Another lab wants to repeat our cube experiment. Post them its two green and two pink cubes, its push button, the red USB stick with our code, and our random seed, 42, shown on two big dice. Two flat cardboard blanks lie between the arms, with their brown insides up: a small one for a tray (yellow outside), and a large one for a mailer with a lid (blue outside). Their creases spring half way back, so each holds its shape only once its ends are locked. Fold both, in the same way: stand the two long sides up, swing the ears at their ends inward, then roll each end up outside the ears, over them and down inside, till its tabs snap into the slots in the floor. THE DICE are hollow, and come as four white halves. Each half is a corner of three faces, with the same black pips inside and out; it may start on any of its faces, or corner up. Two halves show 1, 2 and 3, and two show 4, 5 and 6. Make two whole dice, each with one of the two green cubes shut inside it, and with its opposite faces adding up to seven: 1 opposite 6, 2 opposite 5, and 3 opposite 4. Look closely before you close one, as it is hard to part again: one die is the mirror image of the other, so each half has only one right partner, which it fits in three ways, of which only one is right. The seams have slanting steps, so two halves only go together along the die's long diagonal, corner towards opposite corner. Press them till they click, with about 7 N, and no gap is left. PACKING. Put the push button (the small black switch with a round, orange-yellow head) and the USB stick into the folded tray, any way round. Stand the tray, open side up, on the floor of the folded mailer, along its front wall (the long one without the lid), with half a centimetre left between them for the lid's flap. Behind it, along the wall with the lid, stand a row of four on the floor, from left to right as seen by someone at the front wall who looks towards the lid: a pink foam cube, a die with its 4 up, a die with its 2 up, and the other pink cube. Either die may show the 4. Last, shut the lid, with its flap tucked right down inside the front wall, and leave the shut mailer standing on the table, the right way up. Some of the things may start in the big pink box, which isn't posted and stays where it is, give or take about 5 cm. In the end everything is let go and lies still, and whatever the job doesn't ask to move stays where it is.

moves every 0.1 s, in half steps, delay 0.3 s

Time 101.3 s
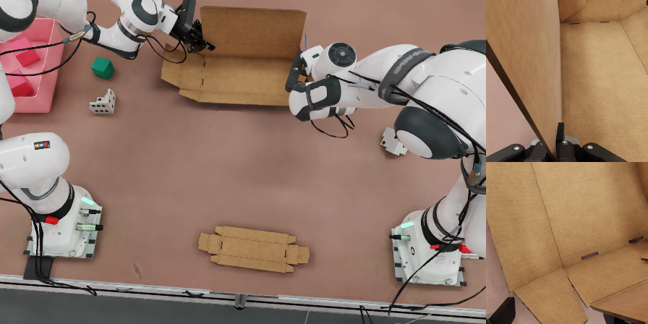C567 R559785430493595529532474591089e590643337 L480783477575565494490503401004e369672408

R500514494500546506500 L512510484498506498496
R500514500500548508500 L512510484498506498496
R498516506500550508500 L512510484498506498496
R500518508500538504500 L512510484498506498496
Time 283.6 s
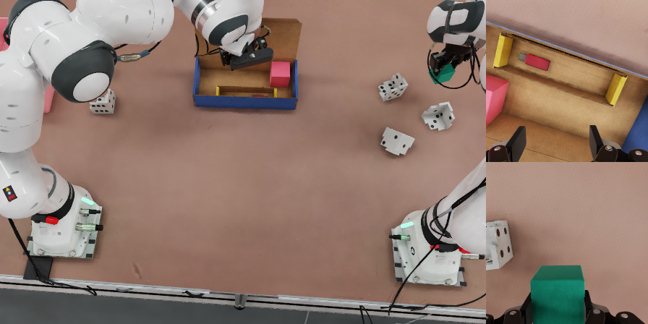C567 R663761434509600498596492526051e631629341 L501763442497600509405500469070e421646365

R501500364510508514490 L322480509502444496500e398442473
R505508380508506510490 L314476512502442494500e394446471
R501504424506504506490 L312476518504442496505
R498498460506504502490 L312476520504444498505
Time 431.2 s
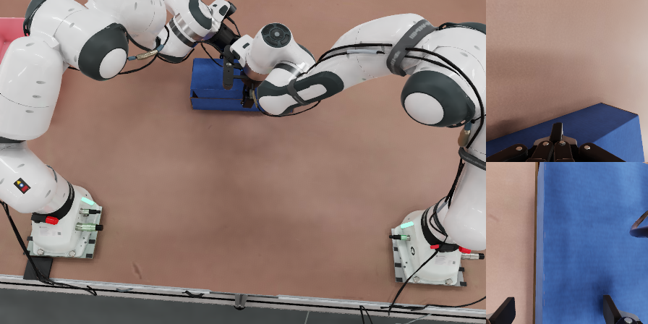C567 R505774427479596520502480598089e596648354 L512782462566574493575433501000e421662386

R518476452488502500500
R518476454488502500500
R520478458490500498500
R520478464492500498500
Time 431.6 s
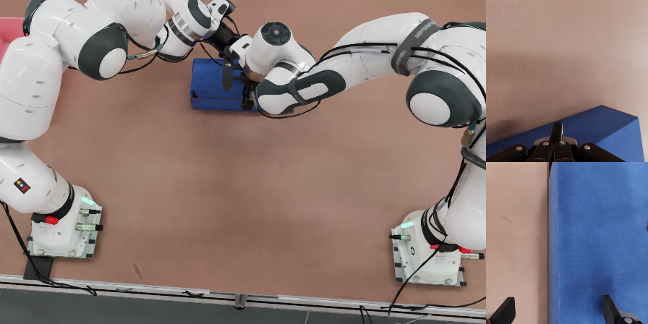C567 R505772424480596517503483599089e597646353 L511781463566575494575434501000e421662386

R518480468494498500500
R518482468
R518484468
R516482470
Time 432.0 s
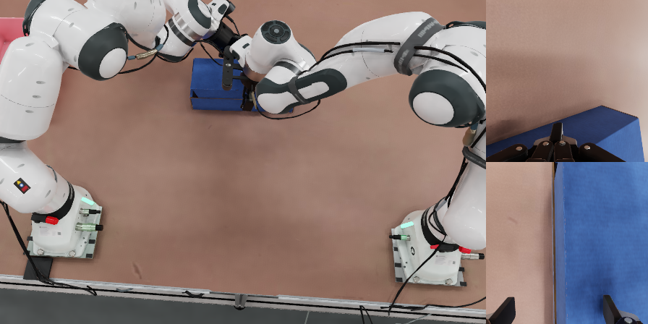C567 R505771422480597515504485599089e598646353 L511781463566575494575434501000e421662386

R516482474
R512486482
R508492490
R504500498
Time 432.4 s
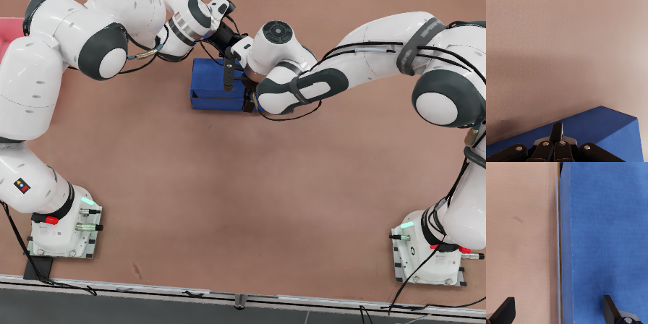C567 R506771420479597514504487599089e599645352 L511781464566575494575434501000e421662386

R498504502
R496506504
R494506506
R494506504
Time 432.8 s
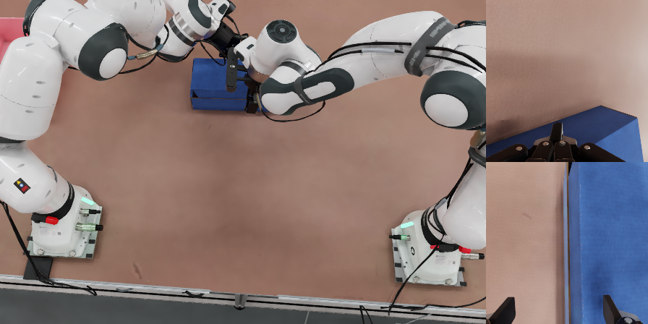C567 R508768418480597513503488599089e601642350 L512781463566575494575434500000e421662386

R494506504
R494506504
R494506504
R494506504
R494504504
R494504504
R492502506
R492500506
R494500504
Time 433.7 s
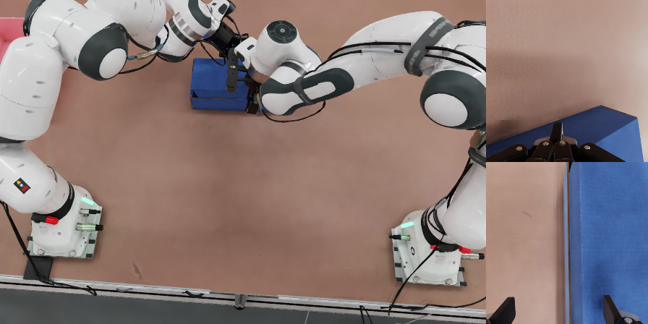C567 R508769418480597512503488599089e601642350 L512781463566575494575434500000e421662386

R496500502
hold
hold
hold
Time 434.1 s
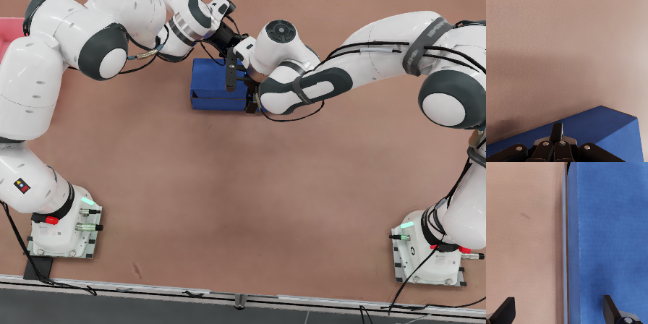C567 R508769418480597512503488599089e600643351 L512781463566575494575434500000e421662386

hold
R500504494 L482478514
R500510488 L464458526
R500516484 L450440534
R500522486 L434426523496500498521
R502526488 L422418505494500496521
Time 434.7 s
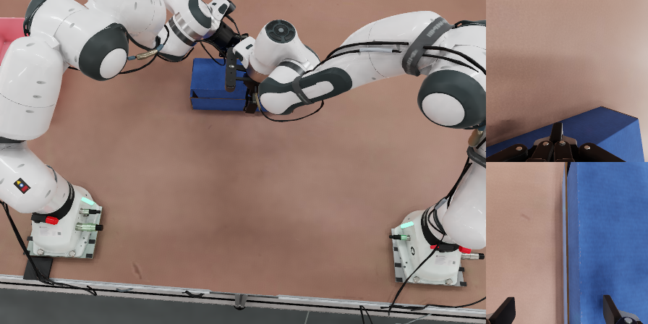C567 R507769418479597512503488599089e600643351 L511781465566575494575434500000e420662386

R502528490500502500500 L414418489494500496521
R504532490 L406424473492500498530
R504534490 L402426461494500498522
R504534490498502498500 L402428455494502498521
